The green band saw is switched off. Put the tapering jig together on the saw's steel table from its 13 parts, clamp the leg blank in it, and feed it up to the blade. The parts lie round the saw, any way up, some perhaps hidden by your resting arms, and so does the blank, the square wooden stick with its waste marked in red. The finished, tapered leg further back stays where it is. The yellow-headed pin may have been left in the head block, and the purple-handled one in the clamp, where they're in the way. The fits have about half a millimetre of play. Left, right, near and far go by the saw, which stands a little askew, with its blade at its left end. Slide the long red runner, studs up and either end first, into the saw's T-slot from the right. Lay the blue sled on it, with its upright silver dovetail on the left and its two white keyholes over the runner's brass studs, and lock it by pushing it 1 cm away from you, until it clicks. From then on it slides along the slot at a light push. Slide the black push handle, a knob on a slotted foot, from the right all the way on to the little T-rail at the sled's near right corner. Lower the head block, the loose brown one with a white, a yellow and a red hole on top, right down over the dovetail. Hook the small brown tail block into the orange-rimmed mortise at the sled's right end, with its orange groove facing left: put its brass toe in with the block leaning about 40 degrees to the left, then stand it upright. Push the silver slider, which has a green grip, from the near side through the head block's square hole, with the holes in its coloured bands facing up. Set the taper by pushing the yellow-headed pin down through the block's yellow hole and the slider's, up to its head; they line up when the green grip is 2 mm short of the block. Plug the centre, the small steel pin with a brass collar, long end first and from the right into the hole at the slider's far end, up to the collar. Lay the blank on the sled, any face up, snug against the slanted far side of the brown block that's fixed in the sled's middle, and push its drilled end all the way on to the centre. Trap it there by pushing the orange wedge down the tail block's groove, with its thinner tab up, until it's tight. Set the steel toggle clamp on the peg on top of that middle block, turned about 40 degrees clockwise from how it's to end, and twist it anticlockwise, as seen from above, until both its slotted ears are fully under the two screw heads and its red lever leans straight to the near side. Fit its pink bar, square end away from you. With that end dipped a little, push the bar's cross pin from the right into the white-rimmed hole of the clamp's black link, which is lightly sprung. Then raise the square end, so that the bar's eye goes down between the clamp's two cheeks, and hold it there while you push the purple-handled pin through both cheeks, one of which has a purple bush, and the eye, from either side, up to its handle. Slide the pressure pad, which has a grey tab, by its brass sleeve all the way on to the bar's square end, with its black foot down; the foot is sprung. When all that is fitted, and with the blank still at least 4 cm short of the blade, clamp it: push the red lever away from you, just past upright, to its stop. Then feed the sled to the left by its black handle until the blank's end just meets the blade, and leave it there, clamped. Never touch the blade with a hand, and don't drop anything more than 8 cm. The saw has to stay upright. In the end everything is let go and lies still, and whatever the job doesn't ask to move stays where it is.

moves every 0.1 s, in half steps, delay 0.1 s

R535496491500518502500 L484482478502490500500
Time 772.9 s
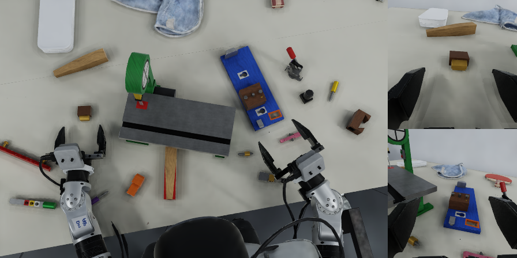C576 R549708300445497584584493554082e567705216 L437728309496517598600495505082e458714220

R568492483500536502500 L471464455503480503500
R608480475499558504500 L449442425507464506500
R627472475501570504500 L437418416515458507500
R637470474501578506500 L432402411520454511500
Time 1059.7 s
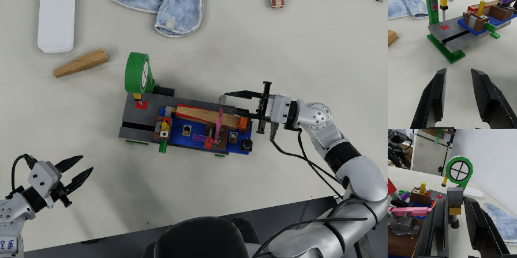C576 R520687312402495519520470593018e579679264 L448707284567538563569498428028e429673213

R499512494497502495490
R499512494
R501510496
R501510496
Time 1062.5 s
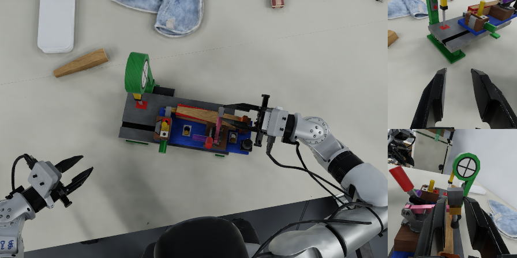C576 R519691306402498520520471594018e582678261 L448707284567538563569498428028e429673213

R499502494
R498502498
hold
R498504498
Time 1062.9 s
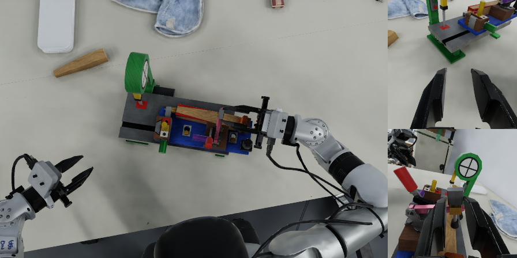C576 R519691306402498520520471594018e582677261 L448707284567538563569498428028e429673213

R498504498
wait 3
R498502498500500500519 L533494501511504498500
R500502498500500500519 L563488504521506497500
R511500496500500500514 L604476503538510494500
R523496499 L625468502549512491500
R533494499 L636464496556516490500
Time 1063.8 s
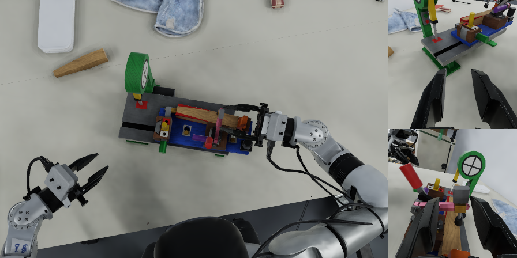C576 R520693304402499518518472594036e582677260 L461704285570523567567509426028e430678212

R536492502 L639466495555516492500
R533470516489510512500 L639468495555516494500
R529448527477516519500 L641472495553516494500
R521444535459520534500 L635476500546516494500
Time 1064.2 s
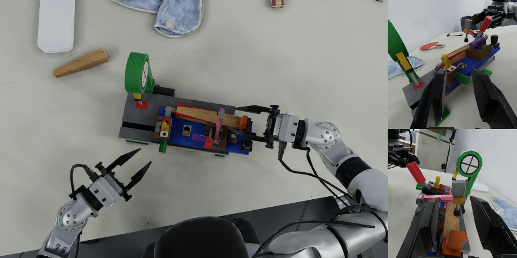C576 R525689305403496522522478595036e584675258 L485697286576495565563531429028e435692215

R515452534447522543500 L629478503540514497500
R514464530439518550500 L602488505525510499500
R515472524438514549500 L579494506514508501500
R523476517438512549500 L547498500506506501500
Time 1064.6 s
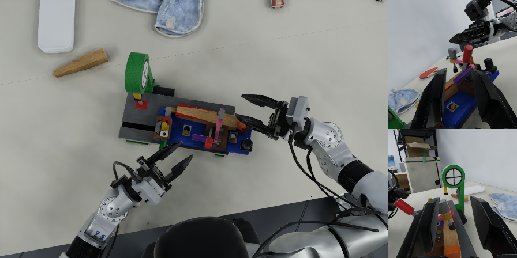C576 R527684309409481536532518593036e585674256 L502693289579481558560543433028e442703222

R529478509438510549500 L525500498
R546478496439510550500e522546421 L514500493
R558464489445510551500 L512498492e511510498
R584462490470522516500 L512496492
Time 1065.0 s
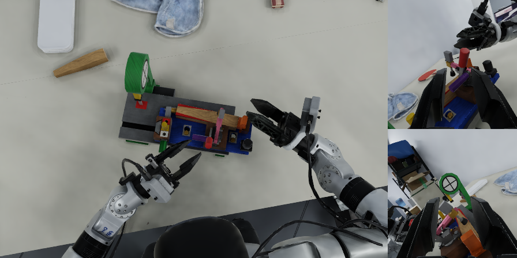C576 R535688308420474554526566571036e588676246 L504693289580482558559544433028e443704224

R601480490484530480500 L510496494
R569518501504522448500 L508496494
R533536516520508437500e499500494 L507496495
R511566515529492427500e496522516 L505496495
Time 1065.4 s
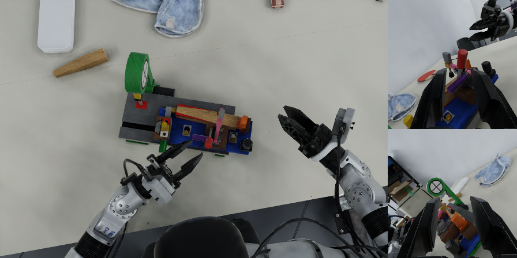C576 R548689307424491565548560564036e590677234 L505693289580481557559544432028e444705224

R511594507525486426500 L503498497
R528596492518484428500 L502500498
R548584486515488436500
R540550488509494459500
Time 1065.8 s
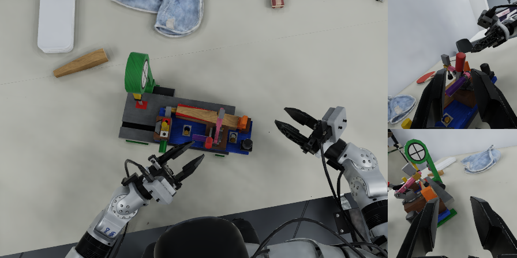C576 R552702307421516559560528575036e589679237 L506692288580481556558544432028e444705224

R521522497504498480500
R506504499501500494500
R504502501
hold
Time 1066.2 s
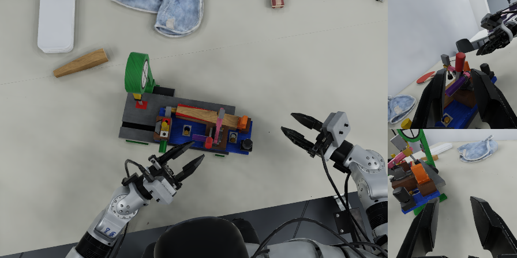C576 R554705306421521558561522576036e589678237 L506692288580481557558544432028e444705224

hold
hold
hold
hold
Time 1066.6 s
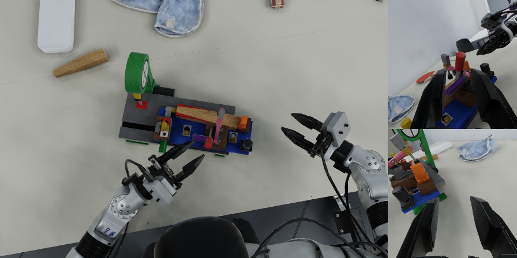C576 R555705306421521558562521576036e589678237 L506693288580481557558544432028e445706224

hold
L511500507500498500500
L520500511500496500500
L524498514
L515498507
L513496507
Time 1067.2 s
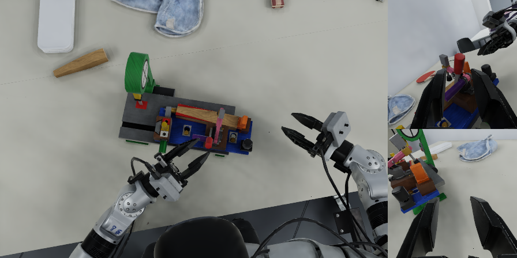C576 R555705306422521558562521576036e590678237 L509693290579482558560544433028e447707226

L513494507
L512494509
L510496509
L512496511
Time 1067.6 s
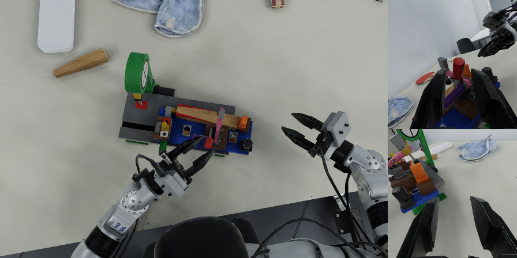C576 R555705306422521558562521576036e590678237 L511692291579481558559544433028e448708228

L510496509
L507496506500498500471
L502498502500498500471
L502494500502498500486
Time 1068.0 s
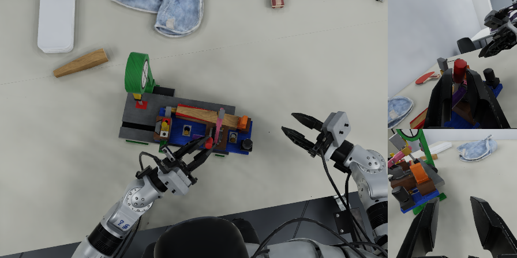C576 R555705306422521558562521576036e590678237 L512692293579482559560543433012e449708229

L502496500502500500488
L502496500502500500488
L502496500502500500488
L500496498
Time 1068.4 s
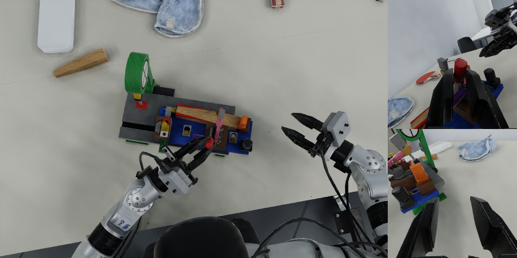C576 R555705306422521558562521576036e590678237 L512692293579482559560544433012e449708229

L500496498
hold
hold
hold
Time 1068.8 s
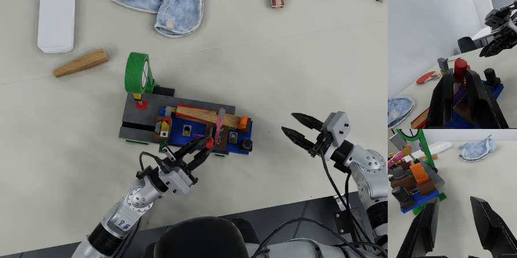C576 R555705306422521558562521576036e590678237 L512692293579482559560544433012e448708230

hold
L503494507485498501490
L503490513472496504490
L502490519460496503490
L501492521458494503490
L501492521456496502490
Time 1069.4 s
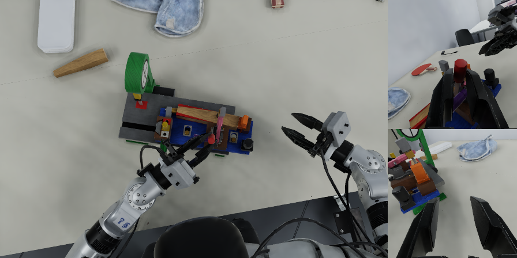C576 R555705306422521558562521576036e590678237 L513691295578496562560533427012e448706234

L499494522456496504490
L497498524455496506490
L497500524456496504490
L496502526456496504490
